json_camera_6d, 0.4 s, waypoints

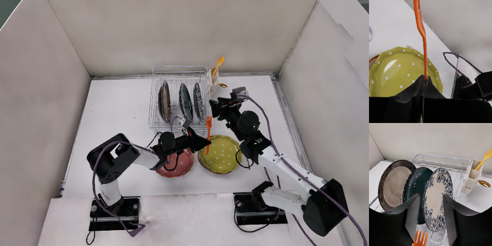R 125 -89 832, -43 -79 43, 89 -30 33, 36. L 100 79 910, 92 -33 22, 31 27 -91, 2. Camera 968, -1 -52 -86
{"right": {"position": [0.125, -0.089, 0.832], "rotation": [0.134, -0.527, -0.839, 0.894, -0.300, 0.332], "gripper": 0.036}, "left": {"position": [0.100, 0.079, 0.910], "rotation": [-0.244, -0.904, -0.350, 0.312, 0.268, -0.912], "gripper": 0.002}}

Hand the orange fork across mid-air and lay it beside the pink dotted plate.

{"right": {"position": [0.125, -0.089, 0.832], "rotation": [0.135, -0.527, -0.839, 0.895, -0.299, 0.332], "gripper": 0.036}, "left": {"position": [-0.027, 0.151, 0.912], "rotation": [-0.068, -0.991, -0.114, 0.572, 0.055, -0.818], "gripper": 0.000}}
